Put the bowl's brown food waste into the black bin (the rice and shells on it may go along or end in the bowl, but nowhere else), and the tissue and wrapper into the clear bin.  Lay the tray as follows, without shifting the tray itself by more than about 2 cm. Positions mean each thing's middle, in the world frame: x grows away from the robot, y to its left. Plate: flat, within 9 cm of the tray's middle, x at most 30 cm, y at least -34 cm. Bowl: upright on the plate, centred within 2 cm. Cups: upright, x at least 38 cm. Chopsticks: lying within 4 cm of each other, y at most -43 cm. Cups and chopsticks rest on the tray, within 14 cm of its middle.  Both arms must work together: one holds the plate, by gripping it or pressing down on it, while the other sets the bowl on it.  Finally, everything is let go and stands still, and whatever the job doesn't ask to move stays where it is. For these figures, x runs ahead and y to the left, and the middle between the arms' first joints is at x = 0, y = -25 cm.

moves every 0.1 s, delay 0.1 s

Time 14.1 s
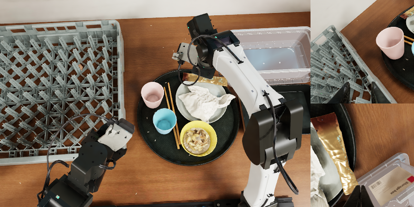C569 R541689359516593534538463585002 L472666306523541589579546459023

R496486506507529508506
R494487505507529508505
R494488505507529508500
R494488504506529508500
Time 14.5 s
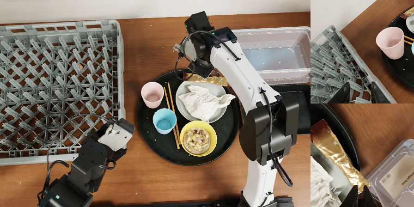C569 R541688360519593531561465571007 L472666306523541589579546459023

R494488504506529508500
R494488505507529508506
R494488505507529508506
R494488504507529508505
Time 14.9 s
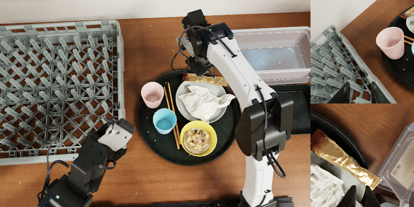C569 R541688359521594526580468551012 L472666306523541589579546459023

R494488504507529508500
R493488504507529508500
R492489504506529508500
R492490504506529508505
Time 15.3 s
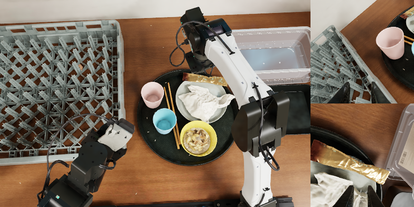C569 R540688359522595522592473527015 L472666306523541589579546459023

R491490503506528509505
R491490503506528509505
R491490502506528509500
R491490503506529509500
